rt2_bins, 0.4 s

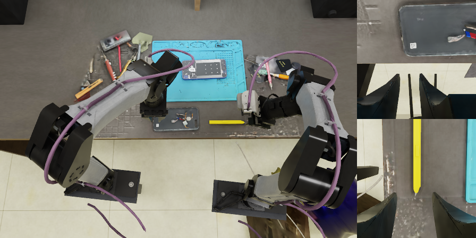R 236 -196 79, -4 68 -73, 99 11 5, 40. L 210 91 74, 6 2 -100, 8 -100 -2, 22. Camera -14 -11 875, 27 3 -96, 10 -99 -1

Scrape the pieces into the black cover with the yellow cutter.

0 128 129 126 129 129 128 137 128 129 126 128 129 128 191
